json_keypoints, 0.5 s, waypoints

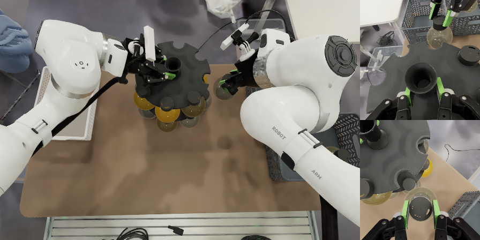R 628 -158 248, 36 33 -87, 70 -72 2, 41. L 665 21 248, 9 -81 -58, -100 -9 -4, 38. Camera 292 -5 862, 32 0 -95, -1 -100 0
{"right": {"points": [585.0, -197.3, 352.6, 606.9, -136.2, 247.1, 649.6, -180.2, 248.3]}, "left": {"points": [654.1, 118.3, 316.7, 636.4, 18.4, 246.5, 693.8, 23.4, 248.6]}}

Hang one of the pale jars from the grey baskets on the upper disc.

{"right": {"points": [594.8, -181.9, 352.3, 618.3, -124.3, 246.5, 655.4, -160.1, 247.8]}, "left": {"points": [653.7, 118.0, 316.8, 643.5, 18.9, 246.7, 685.4, 22.5, 248.2]}}
